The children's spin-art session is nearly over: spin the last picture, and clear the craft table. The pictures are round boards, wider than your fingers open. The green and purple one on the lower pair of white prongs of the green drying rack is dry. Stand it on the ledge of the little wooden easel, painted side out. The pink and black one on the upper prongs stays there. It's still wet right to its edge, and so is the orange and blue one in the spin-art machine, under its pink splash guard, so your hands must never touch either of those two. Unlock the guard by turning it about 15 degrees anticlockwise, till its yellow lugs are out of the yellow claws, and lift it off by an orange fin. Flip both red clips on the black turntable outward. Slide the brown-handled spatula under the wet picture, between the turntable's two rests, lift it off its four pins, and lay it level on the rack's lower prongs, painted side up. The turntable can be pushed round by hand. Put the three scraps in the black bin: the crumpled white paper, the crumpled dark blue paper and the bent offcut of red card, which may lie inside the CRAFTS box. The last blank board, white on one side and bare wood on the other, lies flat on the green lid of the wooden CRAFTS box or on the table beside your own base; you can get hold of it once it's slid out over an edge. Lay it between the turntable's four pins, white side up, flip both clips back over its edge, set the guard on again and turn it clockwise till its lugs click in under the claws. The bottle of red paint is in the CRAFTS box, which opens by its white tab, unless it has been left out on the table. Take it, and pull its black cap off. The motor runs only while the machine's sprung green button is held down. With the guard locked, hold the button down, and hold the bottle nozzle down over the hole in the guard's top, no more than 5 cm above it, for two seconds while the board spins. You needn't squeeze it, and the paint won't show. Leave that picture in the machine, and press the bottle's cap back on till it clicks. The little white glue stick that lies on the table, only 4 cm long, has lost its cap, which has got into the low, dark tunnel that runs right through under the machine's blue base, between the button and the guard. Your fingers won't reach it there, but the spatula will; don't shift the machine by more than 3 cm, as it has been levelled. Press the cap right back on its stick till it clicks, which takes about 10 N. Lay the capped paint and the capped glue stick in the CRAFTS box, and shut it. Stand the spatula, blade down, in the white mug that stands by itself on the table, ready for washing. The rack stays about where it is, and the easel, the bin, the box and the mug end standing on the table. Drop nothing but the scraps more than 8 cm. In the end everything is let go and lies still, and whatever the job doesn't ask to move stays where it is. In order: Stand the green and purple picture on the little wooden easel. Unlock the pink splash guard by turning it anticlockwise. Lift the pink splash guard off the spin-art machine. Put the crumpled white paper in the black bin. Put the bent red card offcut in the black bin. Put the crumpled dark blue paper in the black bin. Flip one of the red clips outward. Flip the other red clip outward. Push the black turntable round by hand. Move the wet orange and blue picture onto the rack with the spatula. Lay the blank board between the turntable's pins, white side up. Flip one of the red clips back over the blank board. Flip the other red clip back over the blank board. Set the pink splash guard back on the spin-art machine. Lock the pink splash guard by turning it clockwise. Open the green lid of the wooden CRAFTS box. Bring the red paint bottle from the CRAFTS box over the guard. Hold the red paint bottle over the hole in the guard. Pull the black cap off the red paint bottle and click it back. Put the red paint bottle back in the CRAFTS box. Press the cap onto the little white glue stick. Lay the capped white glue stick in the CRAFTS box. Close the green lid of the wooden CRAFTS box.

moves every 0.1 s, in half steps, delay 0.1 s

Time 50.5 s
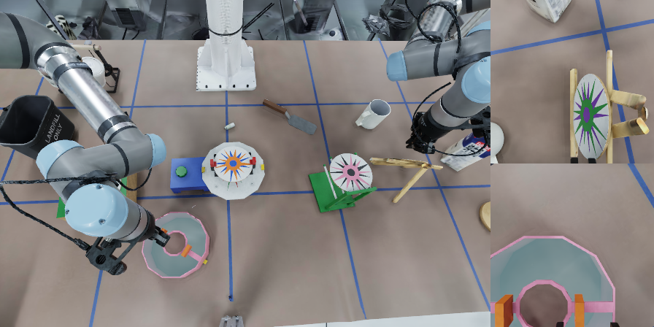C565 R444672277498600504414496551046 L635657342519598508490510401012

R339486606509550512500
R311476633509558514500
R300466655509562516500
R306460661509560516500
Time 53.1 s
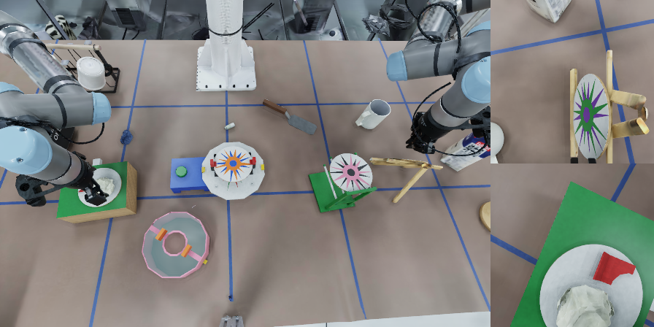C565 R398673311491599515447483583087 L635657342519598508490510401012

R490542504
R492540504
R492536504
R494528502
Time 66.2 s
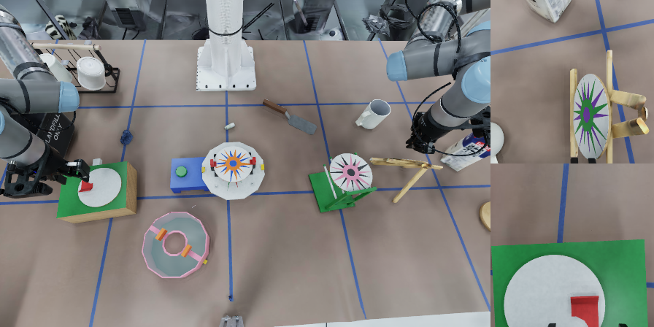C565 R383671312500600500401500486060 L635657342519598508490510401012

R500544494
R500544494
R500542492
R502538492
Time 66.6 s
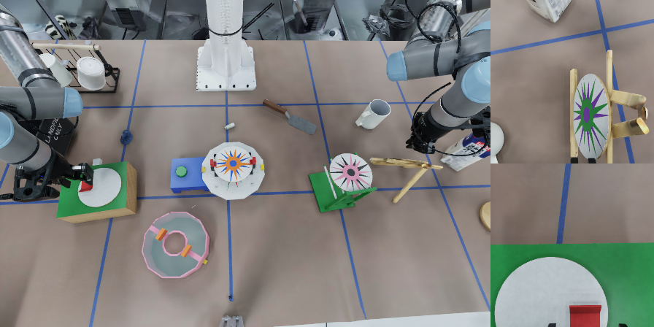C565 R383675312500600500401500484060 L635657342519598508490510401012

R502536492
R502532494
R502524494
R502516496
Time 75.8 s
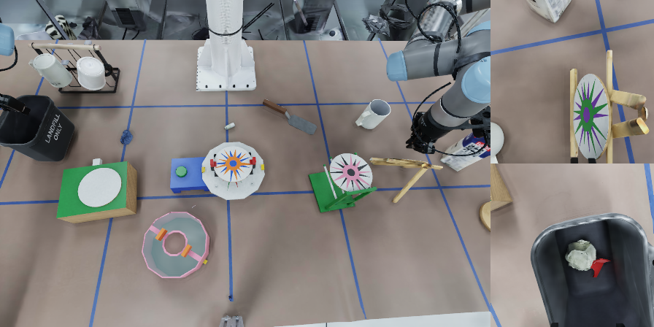C565 R336655364503597525402498520056 L635657342519598508490510401012

R680528543496492506500
R632520534496494504500
R583512524
R545506514
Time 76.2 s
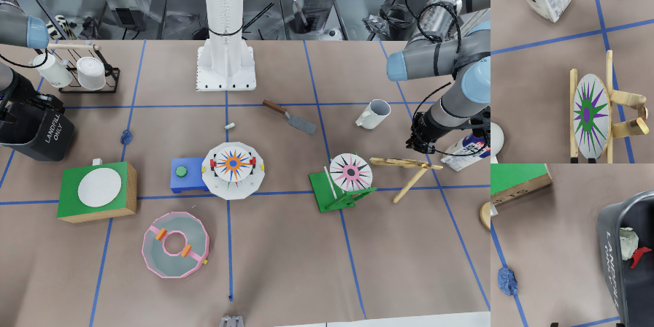C565 R358659369499597524402495517056 L635657342519598508490510401012

R522502507
R510502502
R506500502
hold
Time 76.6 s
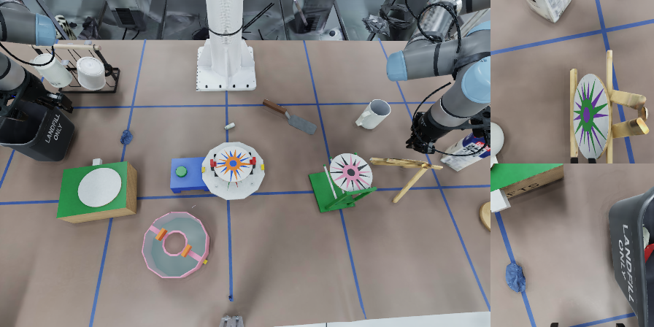C565 R361660369499597523401495516056 L635657342519598508490510401012

hold
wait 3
R514516495
R557558487498496500500
R615610486496494498500
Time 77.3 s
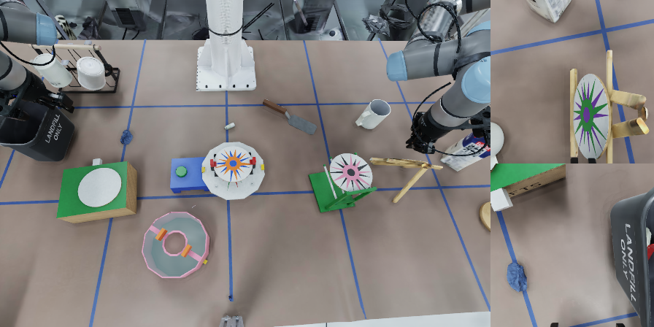C565 R362660369499597523401495516056 L635657342519598508490510401012

R670656494496494494500
R648634499496496494500
R664640514496496492500
R639616523498498492500
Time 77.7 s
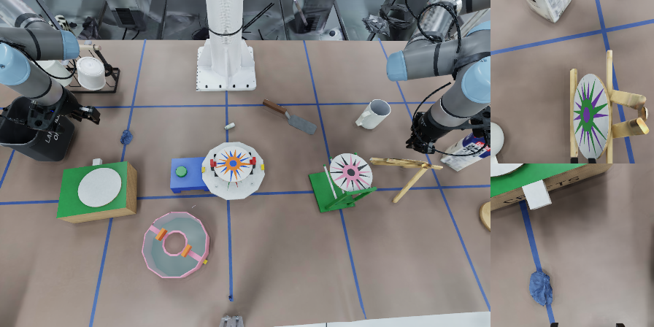C565 R378674368500598521401497514056 L635657342519598508490510401012

R603584521
R567556515
R536532510
R516516505
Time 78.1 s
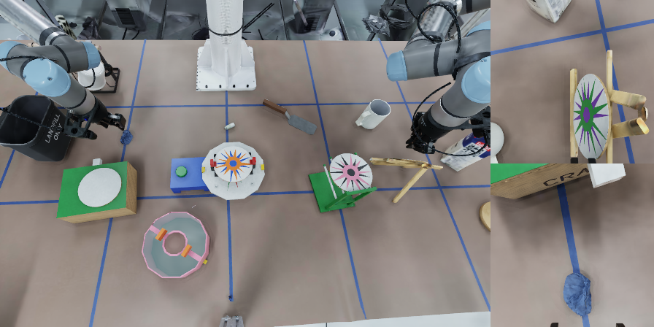C565 R391685370503598521401500513056 L635657342519598508490510401012

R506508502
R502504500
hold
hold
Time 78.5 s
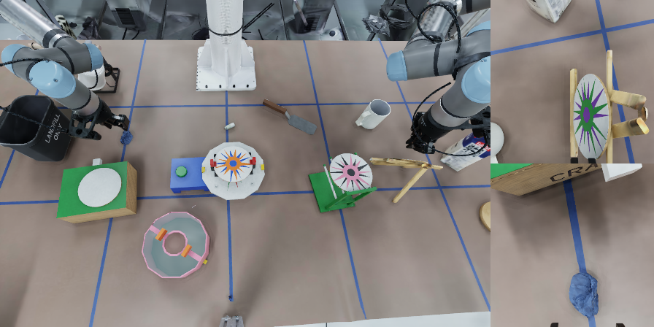C565 R393687371503598521401500513056 L635657342519598508490510401012

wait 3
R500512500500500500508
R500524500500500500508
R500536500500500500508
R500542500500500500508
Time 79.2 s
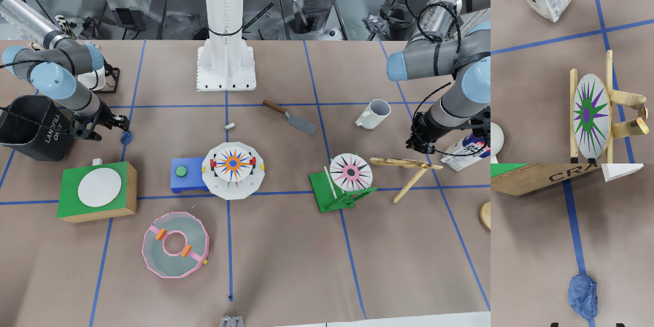C565 R393689370503598521401500513059 L635657342519598508490510401012

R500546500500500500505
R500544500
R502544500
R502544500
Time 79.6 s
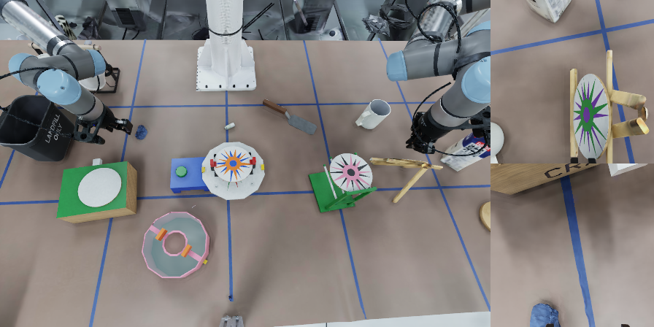C565 R392694370503598521401500513064 L635657342519598508490510401012

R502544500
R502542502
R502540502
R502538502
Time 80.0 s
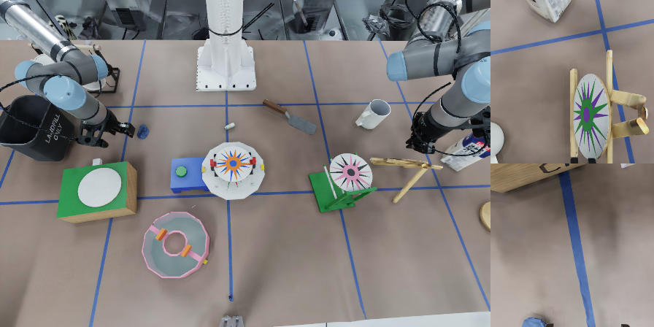C565 R393698370503598521401500513064 L635657342519598508490510401012

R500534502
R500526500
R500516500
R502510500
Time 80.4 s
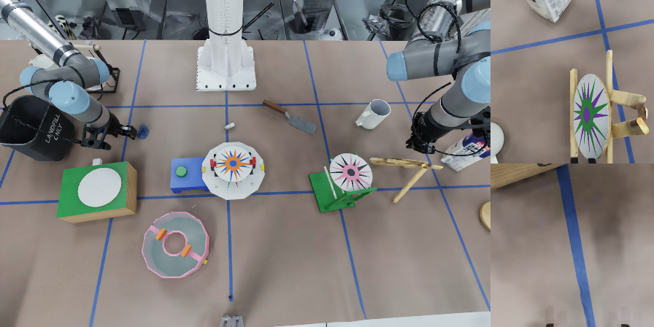C565 R392702371503598521401500513064 L635657342519598508490510401012

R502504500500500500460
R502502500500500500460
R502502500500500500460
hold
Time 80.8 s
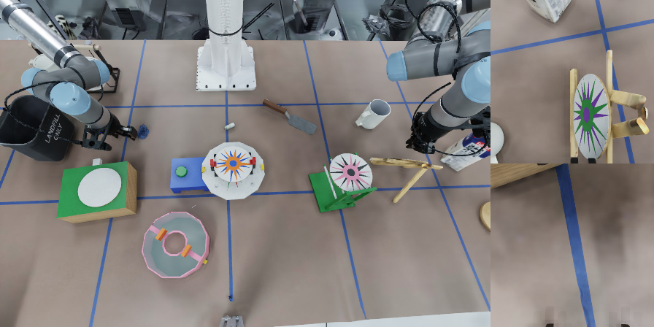C565 R393703370503598521401500513060 L635657342519598508490510401012

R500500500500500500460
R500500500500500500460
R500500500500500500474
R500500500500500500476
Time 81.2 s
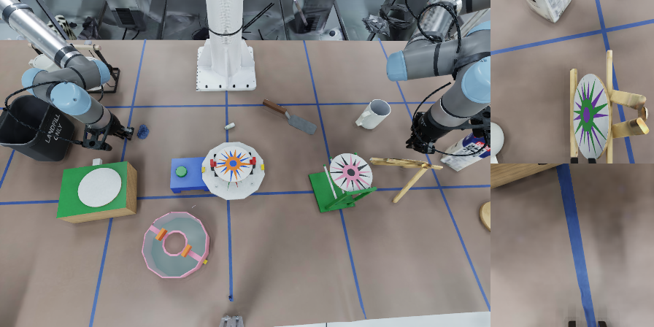C565 R393703370503598521401500513023 L635657342519598508490510401012

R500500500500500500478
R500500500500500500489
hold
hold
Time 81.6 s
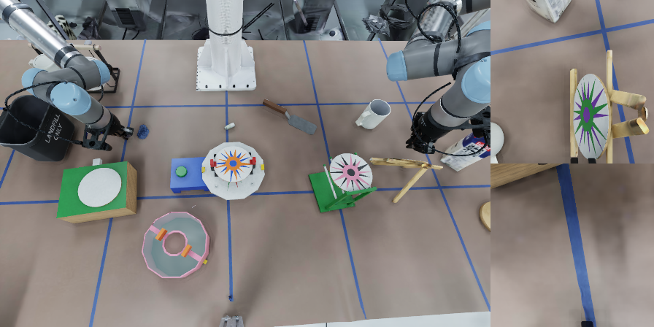C565 R393703370503598521401500513000 L635657342519598508490510401012

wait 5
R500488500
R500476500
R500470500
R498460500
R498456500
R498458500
